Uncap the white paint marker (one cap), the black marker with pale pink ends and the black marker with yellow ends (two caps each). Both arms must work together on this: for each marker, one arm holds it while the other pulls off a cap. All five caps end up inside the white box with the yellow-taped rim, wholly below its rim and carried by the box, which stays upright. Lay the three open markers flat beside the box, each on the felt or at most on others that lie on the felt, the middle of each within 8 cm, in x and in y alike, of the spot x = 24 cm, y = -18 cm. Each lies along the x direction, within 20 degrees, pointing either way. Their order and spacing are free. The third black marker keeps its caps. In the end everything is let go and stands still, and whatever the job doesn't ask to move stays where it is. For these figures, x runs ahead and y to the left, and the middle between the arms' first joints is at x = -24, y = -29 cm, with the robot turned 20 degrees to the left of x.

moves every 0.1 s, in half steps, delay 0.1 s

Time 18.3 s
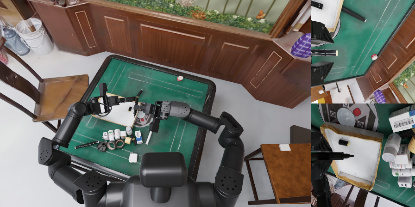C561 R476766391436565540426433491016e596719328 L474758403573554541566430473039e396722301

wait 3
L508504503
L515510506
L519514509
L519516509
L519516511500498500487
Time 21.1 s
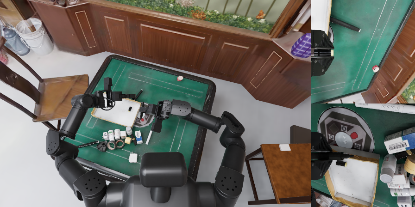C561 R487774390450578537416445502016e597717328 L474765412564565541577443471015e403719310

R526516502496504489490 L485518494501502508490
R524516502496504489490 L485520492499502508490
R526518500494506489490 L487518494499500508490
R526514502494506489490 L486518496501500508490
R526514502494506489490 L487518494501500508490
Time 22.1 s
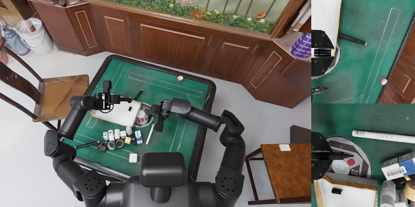C561 R499782388469590531408463514016e596716328 L467773410555573541583454470015e401719309

R527516498494506489490 L487522494499500506490
R524514500496504489490 L487522494499500506490
R526516500496504489490 L489520494499500506490
R525516498494506489490 L489520494501502506490
R527516498494506489490 L486522496501502506490
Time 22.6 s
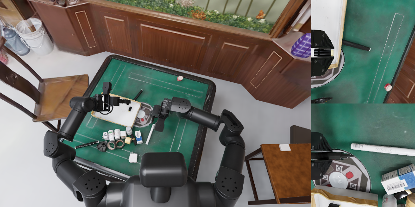C561 R505786387479594526405474519016e595715329 L463777409551575541586458469015e400719308

R524514500494506489490 L489522494499500506490
R526516500494506487490 L491522495499500506490
R524516500494504489490 L488522496499500506490
R525516498494504489490 L491522495499500506490
R527516498494506487490 L488522496
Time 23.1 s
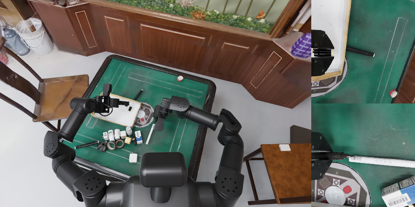C561 R511791386490597521404485524016e594715330 L461782408548578541587463469015e400720307

R523516497494506489490 L489522494499500504490
R523518497496504489490 L488522496499500506490
R525518498496504489490 L490524497
R521518497495504491490 L492524497499500504490
R518518499495504491490 L493524495
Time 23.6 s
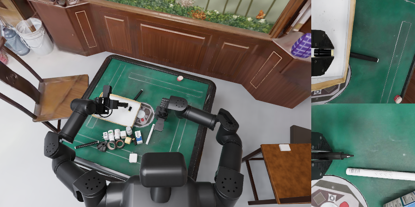C561 R517795384500599516404495528016e591715330 L458787408545580541589466469015e400721307

R514518498497504493490 L494524497500500502490
R510516499499504496490 L494524497
R508512501 L499516496
R504506501498500498514 L500508498500500502515
R504504501498500500513 L500504498500500502515
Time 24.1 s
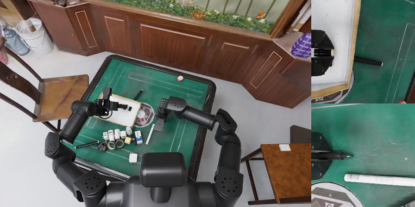C561 R519798384504599514405500530016e590716330 L457791408543580541589468469016e400721306

R504490501500500500511 L500492498500502500513
R504478503500502500505 L502478498500502500506
R501468504 L500470500
R501468506 L500470500
R501470506 L498470502500498500526
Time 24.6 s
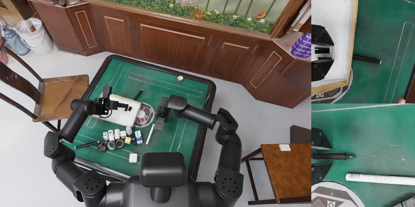C561 R519794383504599513405500530028e591715331 L457787407544581540589468468029e400720307

R501470504 L500470500500498500526
R501480504e503480505 L500480500502500500520
R501492504e501484504 L498494500502500500508
R507500505
R506500503
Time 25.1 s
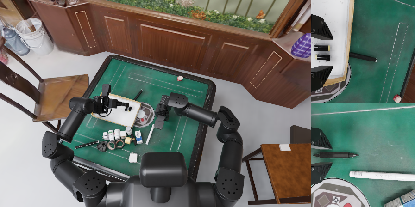C561 R519789384504599513405500530028e591711332 L457783407543580541589468468055e399719306

R504500503
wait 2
L493500503e500498500
L476498509504500503500e493494495
L451496515511500508500e484488485
L429494518517502511500e473484476
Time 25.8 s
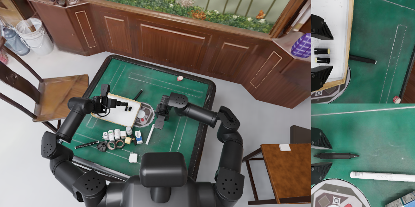C561 R520789384504599513405500530028e592711332 L453782409542580543590470468055e398718305

L417490514519506511500e468480469
L404486508520510515500e465476460
L397484497521514519500e460472454
L396482480521520521500e460470445
L399486461519528523500e460468440
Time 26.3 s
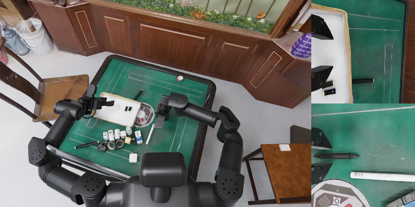C561 R520789384504599513405500530028e592711332 L429779411536576555589490455055e389712295

L404490441512532526500e463466434
L411500416506536529500e468464432
L421508395500542528500e470464429
L424520375490544529500e476466428
L426528360484542528500e482468429
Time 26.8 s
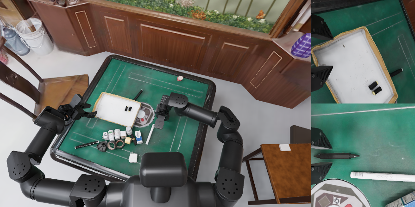C561 R520789384504599513405500530028e592711332 L405778390534581548567514427055e381703278

L431528352480540525500e486470429
L434530347474536524500e492474434
L441528352472532522500e495476441
L450524363473528518500e497480449
L457518384476522515500e500484458
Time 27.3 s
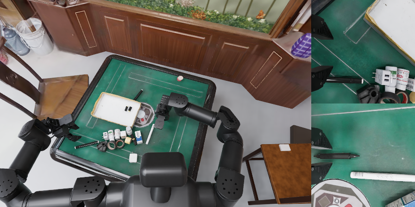C561 R520789384504599513405500530028e592711332 L387784352526595518535508407055e378696262

L468510414482514510500e500488470
L481506449491508507500e501492480
L493504479495504503500e501498492
L503502494
hold
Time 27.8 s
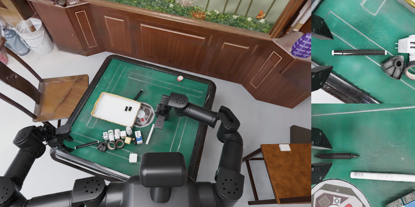C561 R520789384504599513405500530028e592711332 L381786336520598505525500403055e378694255

hold
hold
R489494504503498505512 L506508501500500500480
R480490509507498509512 L512516502500498500480
R476486511508498511509 L514522502500498500485
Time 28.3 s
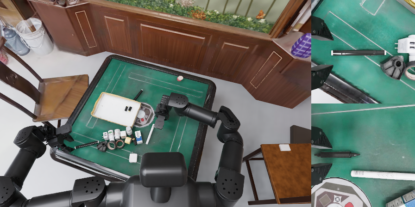C561 R518789385502599515405497530033e592711331 L382787337520598506526500403046e378694256

R474486510506500513500 L514524502498498498494
R474488508506500513500 L512524502
R476488509506498511500 L506524501
R476488509506498511500 L502524498
R474488508506498513500 L502526498
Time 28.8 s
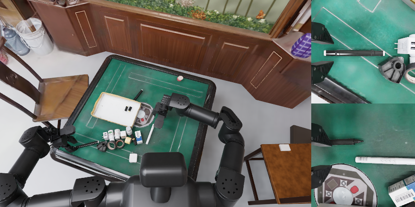C561 R512785388491597522405485529039e594711331 L384793337520598505527500404036e378695258

R474488508506498513500 L502524498
R476488509506498513500 L500520498
R474488508506498513500 L500518500
R476490509506498511500 L500516500
R474490508506498511500 L500510498500498500464
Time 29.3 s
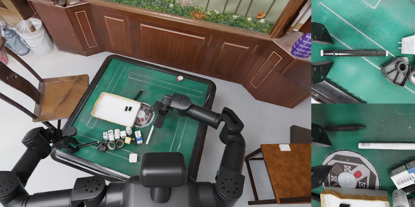C561 R506782391480594527407473526039e595712330 L384798337520598505527500404036e378696260

R474488508506500513500 L500504498500498500464
R476488509506500513500 L500502500500500500474
R476488509506498511500 L498500500500500500486
R474488508506498511500 L498490500500500500486
R474488508506498513500 L500478500500500500486
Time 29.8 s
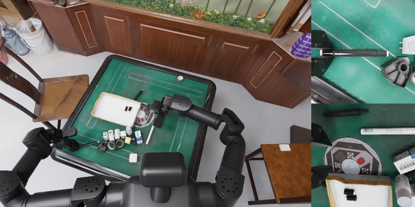C561 R500779394470589533411461523039e596713329 L384799337520598505527500404015e378696260

R474488508506498513500 L500468502
R476490509506498511500 L499468504
R474488508506498511500 L499468504
R477488507506500511500 L500470502
R485492504505500509500 L499480504
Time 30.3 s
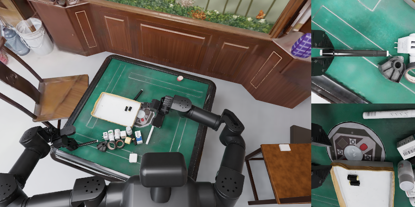C561 R494776397460583538415450519039e596715329 L385792337520598505527499404015e378695257

R484490502503498509500 L499480504
R481486505504498511500 L500474502
R481480507506498511500 L498470502
R483480504506498511500 L500470502
R485476506506500513500 L499468504
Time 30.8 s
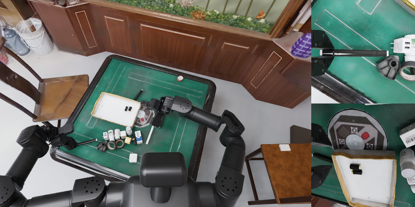C561 R490772399452577542420442516039e597716328 L385786337520598505527499404015e378694255

R485476504506500513500 L499468504
R485476504506498511500 L497468504
R483476504506498511500 L498470502
R490486502505498507500 L499480504
R496498497 L500492502
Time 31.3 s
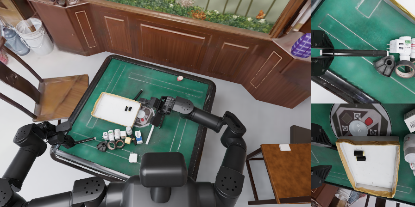C561 R486766401444569546426433512039e598717327 L384779337520598505527499404015e378692254

hold
R499500496
R499500496
R498500498
R498500498
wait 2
L504498513502498498490e499502506
L516498545505490493490e498508524
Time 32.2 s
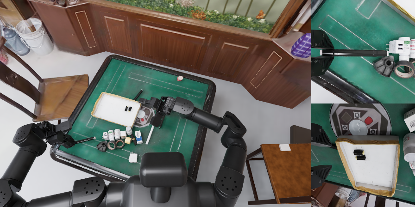C561 R486766401444569546427433511039e599717327 L385778337520598506527500404015e378693255

L534496586508480485490e499518550
L551494619511472479490e500528571
L570492642510464471490e507534588
L588492653507460465490e515540603
L605494647500458462490e526544611
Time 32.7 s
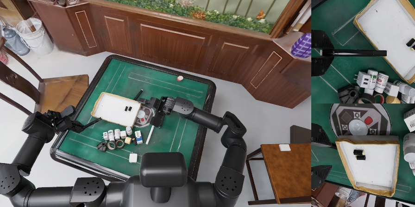C561 R486766401444569546427433511039e599717327 L398777365536591520550499413015e379699270

L626498634490458458490e538550613
L647504613482462457490e550550611
L661506585474466456490e559548604
L670506554466474457490e567544595
L670502525463482460490e568540583
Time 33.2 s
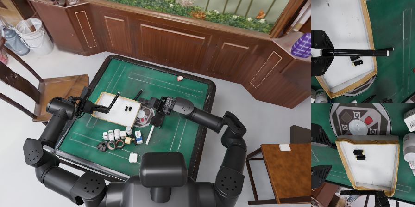C561 R486766401444569546427433511039e599717327 L436777393561576524570463438015e390711298

L661496504465490464490e567536567
L637492490468496471490e559528553
L603492485475500478490e547520537
L560494489484500487490e529512523
L521500497493500495490e511504508
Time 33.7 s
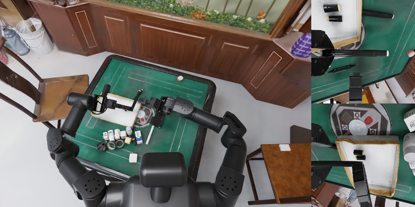C561 R486766401444569546427433511039e599717327 L471775393578562508559432457015e404718312

hold
hold
hold
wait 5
R491504505
R484508510
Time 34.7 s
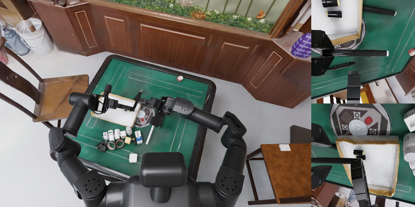C561 R486766401444569546427433511039e598717327 L473775393579561507558430458015e406718314

R482512513
R482512513
R482512513
R482512513
R484514514
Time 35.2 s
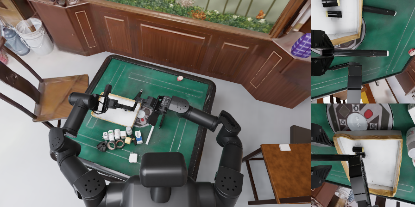C561 R481768404444569546427433511039e593718329 L473775393579561507558430458015e406718314

R484512514
R484514512500500500487
R484514512500500500487
R493510507500500500464
R497504504500500500470
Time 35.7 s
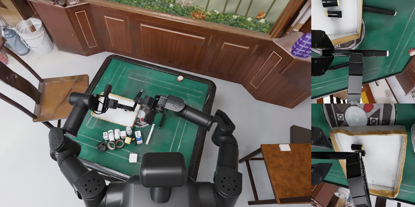C561 R477771407443569546427432511025e587718330 L473775393579561507558430458015e406718313

R502502502500500500481 L496502489
R500500500500500500486 L493504477
R502500502500502500486 L492508471
R507500509500502498485 L493510469
R512500514 L491512466e475498476
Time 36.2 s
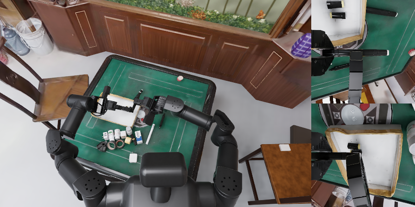C561 R475772404442569544427432510016e587719330 L471775390579561509558431458015e403719310

R515498520 L491514464498500502490e476496474
R519498523502506498490 L488522474499500508490
L484520500504498513490
L482522510506496515490
L482520511506494515490
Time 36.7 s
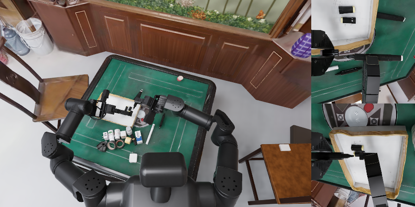C561 R477772407444569546427433511016e587718330 L468780386575566510563435458015e399719306

L482520511506494517490
L482518510506496517490
L483520506506496517490
L483522506505494519490
L486524502504494517490
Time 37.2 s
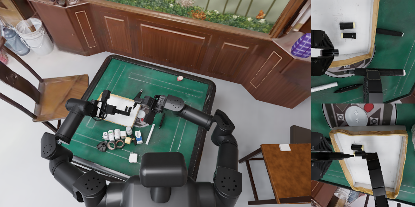C561 R477772407444569546427433511016e587718330 L463785390563576518575448458015e398719305

L488522498504494515490
L490526497504496511490
L494526497503498507490
L494520497499500504516
L496508497500500502516
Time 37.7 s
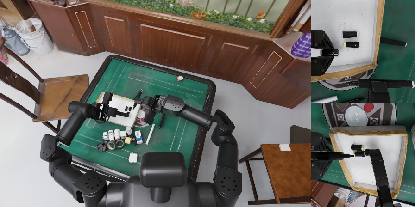C561 R477772407444569546427433511016e587718330 L461791390554581522581457459015e397720303

L500490502499498496513
L501480504497498491505
L501476510498496488500
L504474511498494484500
R505504493 L506476511496494483511
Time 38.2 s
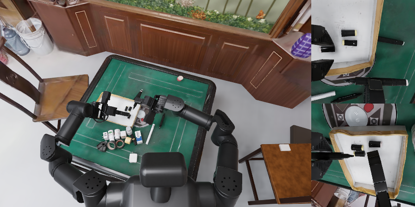C561 R477772407444569546427433511016e587718330 L462787391560577522578451461029e397720304

R509510483498496498490 L507480509496496483511
R511514477497496495490 L511478510498496484508
R511514477497496495490 L511478510498496486500
R509512477499496496490 L511480508496496487500
R512514475499496496490 L513480508496496487500
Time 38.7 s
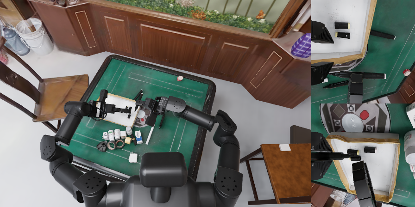C561 R479774403444571543425435509016e590718330 L464782393569568522571439466039e398720304

R510512475497494495490 L513478508498496488500
R512512475497494495490 L513478508498496488500
R511508477 L513480508498496490500
R510508475499496496490 L513480506498496490500
R510510475497496495490 L511480506498496490500
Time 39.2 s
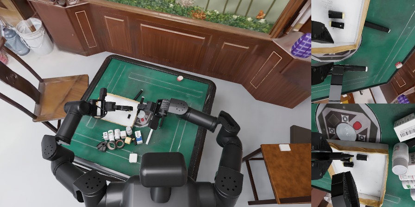C561 R482776396445574539422438507016e593718329 L468776395576561523565430469039e399721305

R508506475499494496490 L511482506498496490500
R506500475 L514480504497498491500
R504498474498496498490 L512482504497498491500
R502498484 L508488503499498494500
R498492488498498498490 L506488503499496494500
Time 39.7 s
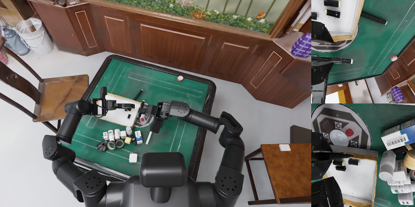C561 R483777390446576536420441505016e596718328 L472771396581554524559424472039e400722306

R494484485 L512482502499496492500
R490476486498496498490 L512478502499498492500
R492474489499494496490 L512480502499498494500
R489472492499492496490 L512480502499498496500
R489472490499492496490 L514478500499498494500
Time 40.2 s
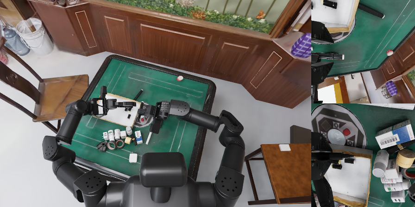C561 R482773386448579532417444503016e596716329 L475766397583549525555420474039e400722305

R489472492499494496490 L514478500499498494500
R489474490499494496490 L514480500499498494500
R492484497 L508488499
R496492501
hold
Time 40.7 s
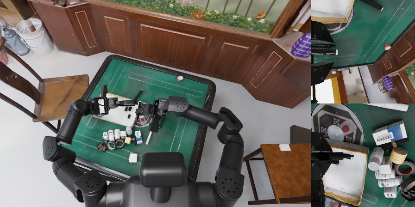C561 R481769384449581529415447499016e593712331 L478761397585545526551418476039e400723305

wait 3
L508504503
L518510505
L521514505
L521516505
L521516507498500502487
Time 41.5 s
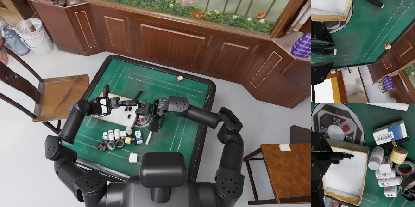C561 R480768384449581529415447499016e593712331 L481762398585545526551418475039e401724306

L521516505498500502487
L512508504500500500464
L502502500500500500470
L501500510500500500481
L505496521500502500485
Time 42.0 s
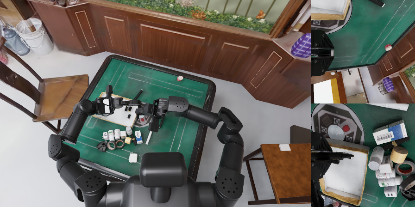C561 R480768384449581529415447500016e593712331 L484765399585546526552418476015e404725308

L504494529500500500485
R497500493 L501490533502498500485
R494500489 L499490536
R490502482 L496490540
R505504495498500498490 L491502523501500506490
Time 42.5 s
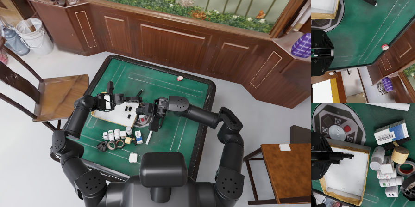C561 R480768384449581529415447500016e593712331 L485763406585546526552418476015e408723313

R518508499497502495490 L483512516502500512490
R524508500497502495490 L478512513502500512490
R524506500497502493490 L479514507502500512490
R524506500497504493490 L477514505502500512490
R522504501 L475516504504500513490
